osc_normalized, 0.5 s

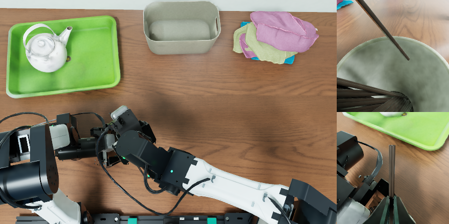R 249 142 175, 62 55 -56, 63 -78 -7, 3. L 230 131 66, 13 -96 -23, -99 -14 0, 66. Camera 44 39 904, 33 -3 -94, -1 -100 3

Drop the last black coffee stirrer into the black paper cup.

[-0.073, 0.014, -0.182, 0.095, -0.191, 0.072, 1.00, 0.000, 0.000, 0.000, 0.000, 0.000, 0.000, -0.44]
